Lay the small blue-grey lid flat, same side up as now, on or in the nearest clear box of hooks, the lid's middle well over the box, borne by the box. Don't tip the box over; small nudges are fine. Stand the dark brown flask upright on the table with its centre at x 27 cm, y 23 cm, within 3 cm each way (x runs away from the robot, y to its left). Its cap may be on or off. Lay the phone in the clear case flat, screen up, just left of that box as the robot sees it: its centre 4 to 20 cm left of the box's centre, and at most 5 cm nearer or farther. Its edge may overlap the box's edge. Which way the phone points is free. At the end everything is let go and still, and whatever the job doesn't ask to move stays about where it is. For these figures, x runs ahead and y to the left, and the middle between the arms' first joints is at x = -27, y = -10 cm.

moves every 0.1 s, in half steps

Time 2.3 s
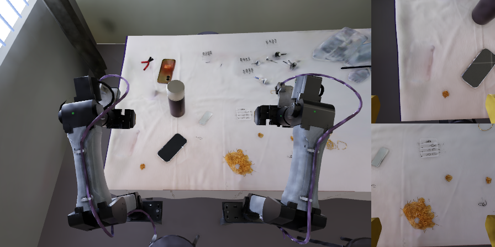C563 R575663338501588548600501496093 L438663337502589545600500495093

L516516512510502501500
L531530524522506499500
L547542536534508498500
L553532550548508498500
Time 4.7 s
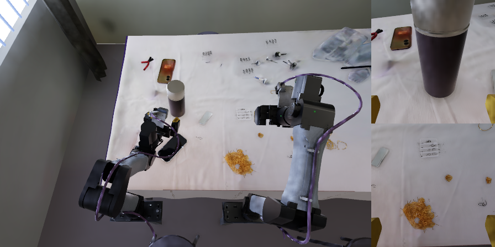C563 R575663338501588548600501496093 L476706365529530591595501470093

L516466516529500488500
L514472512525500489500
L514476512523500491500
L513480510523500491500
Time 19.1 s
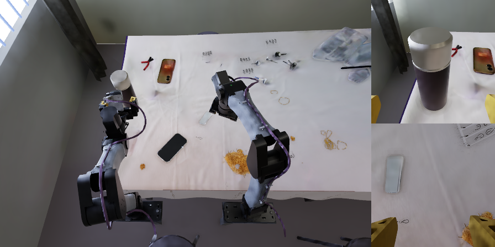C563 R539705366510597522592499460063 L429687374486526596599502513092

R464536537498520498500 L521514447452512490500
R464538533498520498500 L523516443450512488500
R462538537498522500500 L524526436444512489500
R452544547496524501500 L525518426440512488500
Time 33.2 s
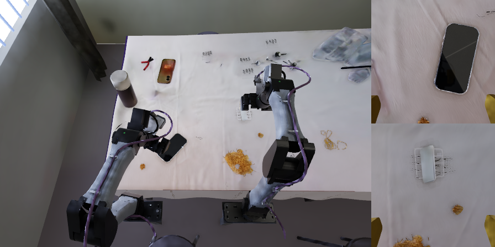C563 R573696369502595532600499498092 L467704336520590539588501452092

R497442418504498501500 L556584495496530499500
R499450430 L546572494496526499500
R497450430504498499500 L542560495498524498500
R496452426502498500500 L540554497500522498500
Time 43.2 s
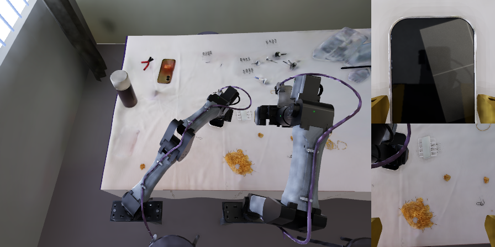C563 R575663338503588547600499496092 L540737384511592537596500472076

L502498516508498497490
L500498516506498499490
L498496512
L497494510
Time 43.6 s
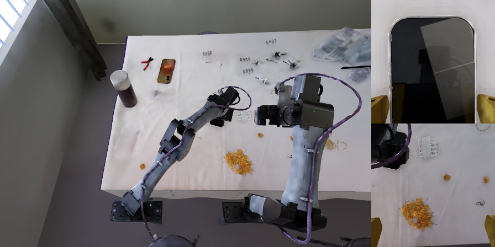C563 R575663338503588547600499496092 L541737385511592538596500472076

L497494510
L497494510
L497494510
L497494508
L497494504
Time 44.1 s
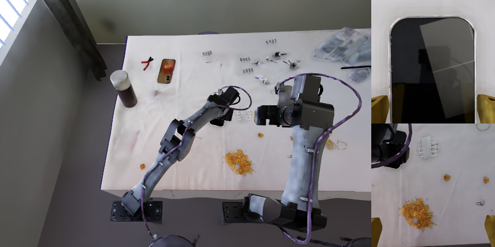C563 R575663338503588547600499496092 L541737385511591540596501472076

L496494502
L498494502
L498494502
L500496500
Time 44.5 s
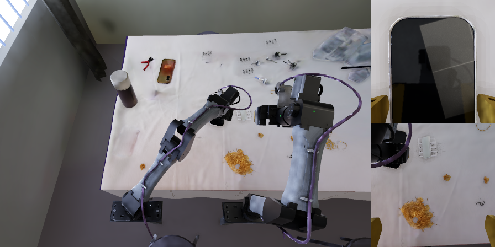C563 R575663338503588547600499496092 L541737386510591540596501473076

L500498500
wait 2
L500500500
L500502500
L500504500500500498518
L500502500500500498518
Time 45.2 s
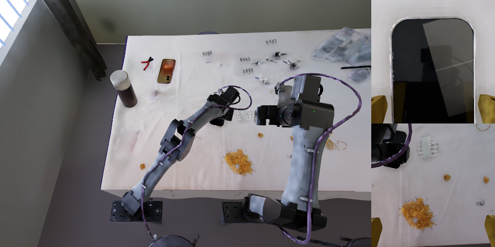C563 R575663338503588547600499496092 L541737386510591540596501473086

L502504500500500498513
L502502498
hold
L502504498
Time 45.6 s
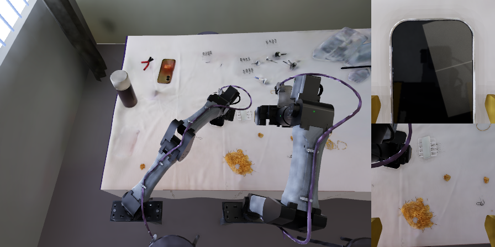C563 R575663338503588547600499496092 L541737386511591540596501473092

L499492496
L499478496
L497456494
L495436491
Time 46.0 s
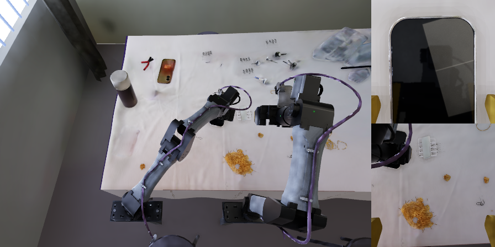C563 R575663338503588547600499496092 L541737385510591540596501473092

L485400480
L480364470
L471336461
L464330452
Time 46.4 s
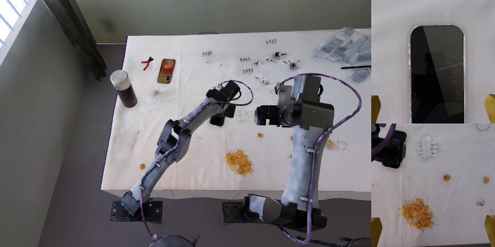C563 R575663338503588547600499496092 L539721383512590541596500473092

L461358449
L459396447495500505500
L464450456491500507500
L474482467491500507500
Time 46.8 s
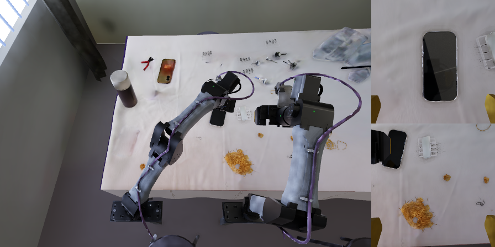C563 R575663338503588547600499496092 L535705379513589543596499473092

L481492476493500507500
L485490480495500505500
L488484483
L488484483
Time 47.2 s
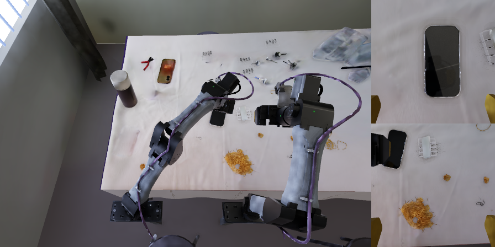C563 R575663338503588547600499496092 L534706378511591541596500473092

L490484487
L493484491
L497490494
hold
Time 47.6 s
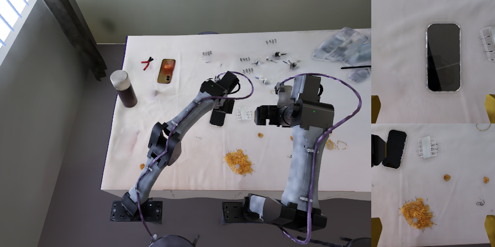C563 R575663338503588547600499496092 L533704376511591541596500473092

hold
L502504500
L502504500
L502504500
